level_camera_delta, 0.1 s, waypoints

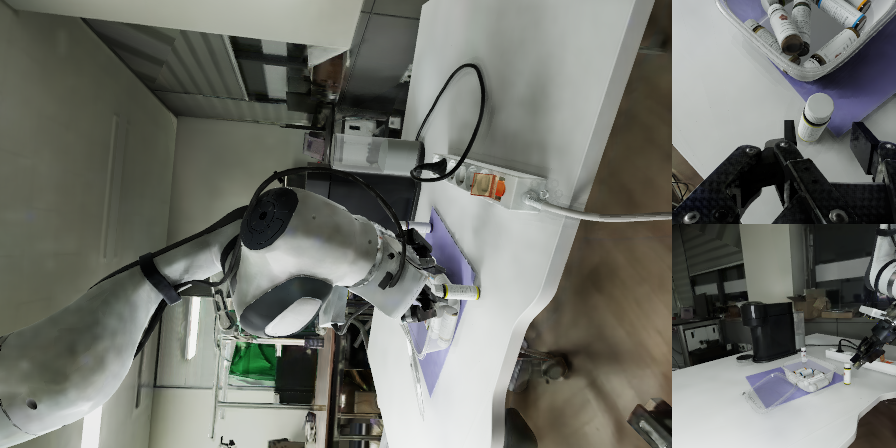R -518 231 259, -63 76 13, 20 1 98, 46. Camera 310, -81 10 57, 13 99 0

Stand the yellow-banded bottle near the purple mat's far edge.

R481518506500499500499
